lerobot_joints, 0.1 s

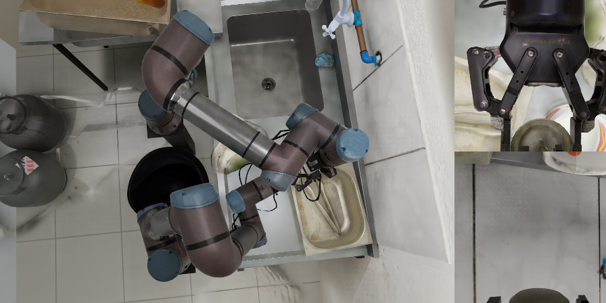R joints 103 -62 132 -250 -80 1, 543 11 271, 93 37 0, -37 93 0, 60. L joints 50 -75 74 -88 -90 -61, 541 7 317, 0 0 -100, -37 93 0, 20. Camera 239 -89 1343, 2 15 -99, 99 -10 0
{"right_j1.pos": 102.7, "right_j2.pos": -62.0, "right_j3.pos": 132.2, "right_j4.pos": -249.7, "right_j5.pos": -80.4, "right_j6.pos": 0.7, "right_grip.pos": 68, "left_j1.pos": 49.9, "left_j2.pos": -75.4, "left_j3.pos": 74.5, "left_j4.pos": -88.3, "left_j5.pos": -90.4, "left_j6.pos": -61.4, "left_grip.pos": 23}

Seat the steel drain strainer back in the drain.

{"right_j1.pos": 102.7, "right_j2.pos": -62.0, "right_j3.pos": 132.2, "right_j4.pos": -249.7, "right_j5.pos": -80.4, "right_j6.pos": 0.7, "right_grip.pos": 23, "left_j1.pos": 50.0, "left_j2.pos": -75.5, "left_j3.pos": 77.7, "left_j4.pos": -91.6, "left_j5.pos": -90.4, "left_j6.pos": -61.3, "left_grip.pos": 24}
